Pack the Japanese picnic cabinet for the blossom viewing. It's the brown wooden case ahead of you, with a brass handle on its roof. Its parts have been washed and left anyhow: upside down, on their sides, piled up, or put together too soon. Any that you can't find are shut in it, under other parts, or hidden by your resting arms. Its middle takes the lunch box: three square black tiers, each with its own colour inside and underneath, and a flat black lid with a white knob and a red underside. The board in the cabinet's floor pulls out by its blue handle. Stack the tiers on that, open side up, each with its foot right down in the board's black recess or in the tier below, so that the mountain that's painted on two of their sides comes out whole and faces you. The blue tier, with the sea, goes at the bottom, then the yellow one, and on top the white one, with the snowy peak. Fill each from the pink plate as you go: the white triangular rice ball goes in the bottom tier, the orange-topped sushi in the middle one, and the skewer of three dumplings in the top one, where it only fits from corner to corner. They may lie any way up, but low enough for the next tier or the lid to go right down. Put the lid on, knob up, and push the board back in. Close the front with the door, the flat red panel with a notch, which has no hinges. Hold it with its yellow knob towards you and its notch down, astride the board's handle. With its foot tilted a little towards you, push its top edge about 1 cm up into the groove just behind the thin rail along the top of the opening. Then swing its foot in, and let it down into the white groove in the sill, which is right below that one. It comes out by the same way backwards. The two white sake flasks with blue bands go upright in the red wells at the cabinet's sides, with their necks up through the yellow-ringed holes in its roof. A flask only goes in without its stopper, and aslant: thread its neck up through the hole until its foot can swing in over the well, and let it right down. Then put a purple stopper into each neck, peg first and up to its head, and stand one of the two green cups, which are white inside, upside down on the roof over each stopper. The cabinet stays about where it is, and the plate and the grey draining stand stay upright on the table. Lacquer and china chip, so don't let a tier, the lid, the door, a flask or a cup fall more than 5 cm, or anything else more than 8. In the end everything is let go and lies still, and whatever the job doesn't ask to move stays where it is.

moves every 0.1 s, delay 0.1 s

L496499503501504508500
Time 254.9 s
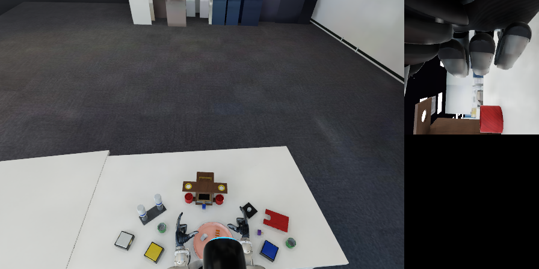C547 R543756359419487557444493418086e550745280 L491753350565453560435505575086e481745272

L493499505501508516500
L489498509501513525487
L486496511501515529487
L482494514501515533483
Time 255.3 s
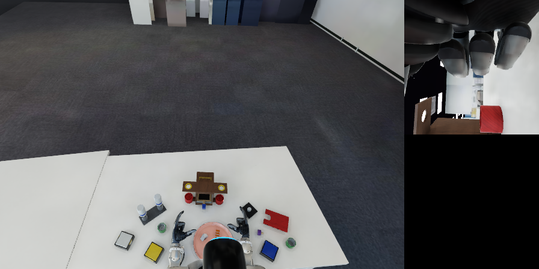C547 R543756359419487557444493418086e550745280 L489753352580468550445491583077e475744274

L480493515500514534488
L478491516499512535483
L477489517499511535488
L477486519498509536500
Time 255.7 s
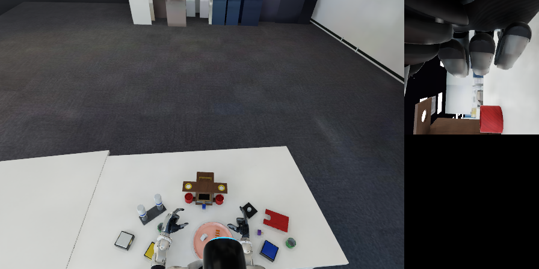C547 R543756359419487557444493418086e550745280 L483751357594507533470474592053e461741280

L477484520497508536500
L480483520496506533500
L483483520495505531500
L486485520493504529500
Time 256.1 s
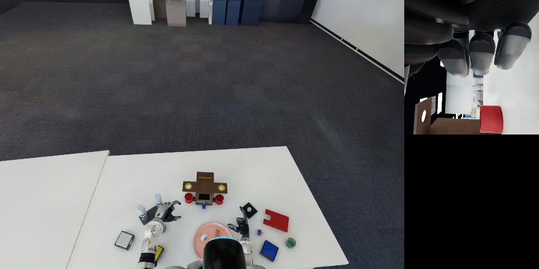C547 R543756359419487557444493418086e550745280 L477746363586548519494471596050e451733288

L485486521492504529500
L479486522492503529500
L471486524493501530500
L457483524494498531500
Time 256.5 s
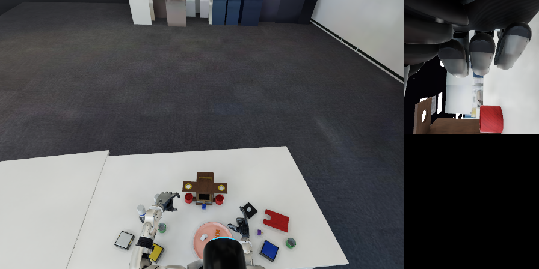C547 R543756359419487557444493418086e550745280 L473741370564576506512482598050e447724300

L448479523494497531500
L446480517495495527500
L449484511495494522500
L459491505497494516500
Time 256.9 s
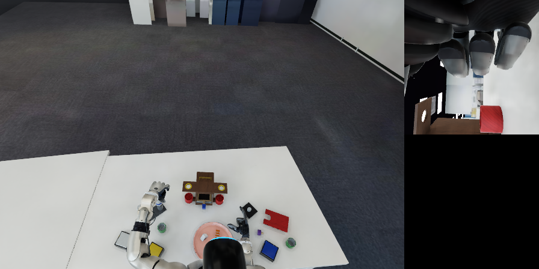C547 R543756359419487557444493418086e550745280 L458736377533594499515496599050e445714308

L468494504499495511500
L480497502501496506500
L488496504503497503500
L493492504504498501500
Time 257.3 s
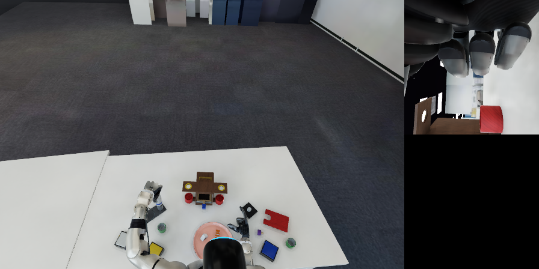C547 R543756359419487557444493418086e550745280 L450738376520598494513503599050e445711310

L494490504503498500500
L495490504503498499500
L495489504503497499500
L495488504504498499500
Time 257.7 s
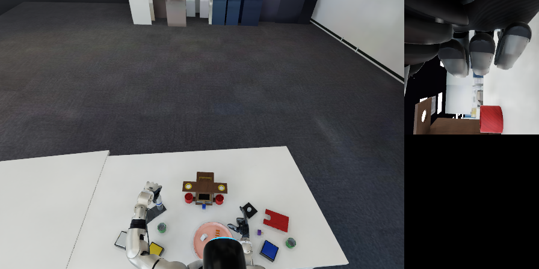C547 R543756359419487557444493418086e550745280 L449739376519598494513504599050e445711310

L496488504504498499500
L497490504503498499500
L497492503
L498496501
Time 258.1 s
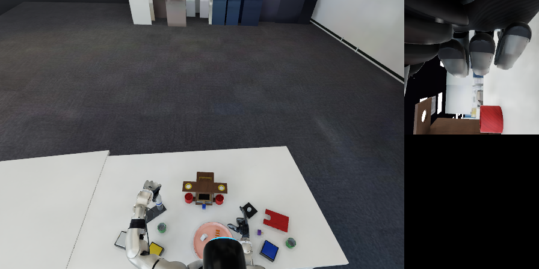C547 R543756359419487557444493418086e550745280 L448737377520598497512501599050e445710310

hold
hold
hold
hold
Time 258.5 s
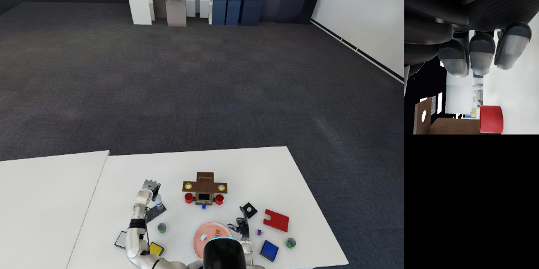C547 R543756359419487557444493418086e550745280 L448736377520598497511500599050e445710310

L501510500
L503518501
L504521501
L504520501500501500500
L503516501
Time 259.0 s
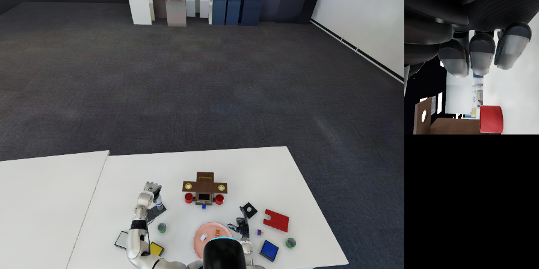C547 R543756359419487557444493418086e550745280 L449741377520598497511501599050e445712310

L503513501
L502509500
L501506500
L501504500500501501460
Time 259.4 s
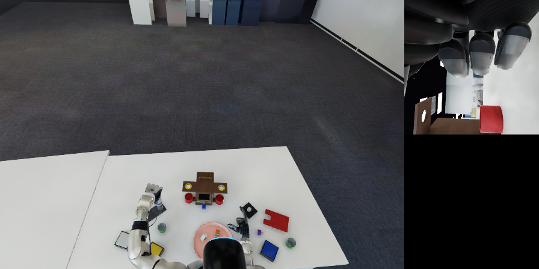C547 R543756359419487557444493418086e550745280 L449745378520598498511500599050e446714310

L501503500499501501460
L501503500499501500471
L501503500499500500471
L501502500499500500471
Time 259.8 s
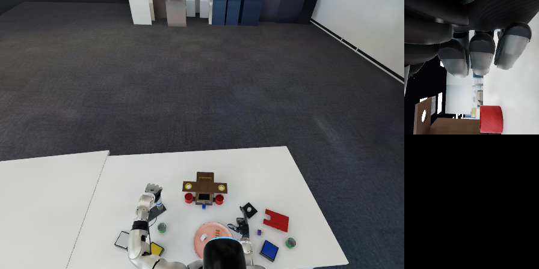C547 R543756359419487557444493418086e550745280 L449745378520598498512500599033e446714310

L502501500
L502500499
hold
hold
